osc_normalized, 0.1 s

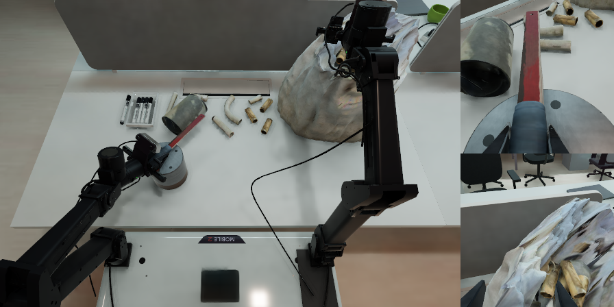R 472 -330 447, 93 -21 -31, -22 -98 1, 49. L 280 183 133, 73 -55 -41, -62 -78 -4, 26. Camera -158 -18 879, 51 -1 -86, 0 -100 1

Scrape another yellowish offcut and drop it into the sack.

[-0.091, 0.138, -0.045, 0.002, 0.022, -0.024, -0.15, 0.000, 0.001, -0.002, -0.001, 0.005, -0.006, 1.00]
